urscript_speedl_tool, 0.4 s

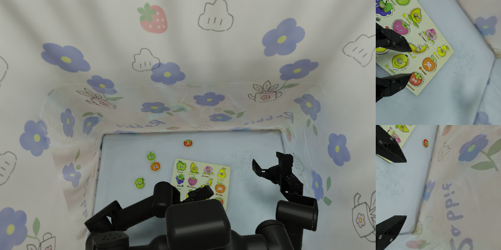R 324 1080 338, -25 58 77, 95 1 30, 108. L 66 1214 178, 46 81 35, 58 2 -81, 51. Camera 1291, -2 91 41, 100 2 0

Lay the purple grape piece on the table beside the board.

speedl(in_tool([0.000, 0.000, 0.000, 0.00, 0.00, 0.00]), a=5) # right
rq_move(0) # right
speedl(in_tool([0.086, -0.008, 0.016, -0.12, 0.36, -0.74]), a=5) # left
rq_move(132) # left
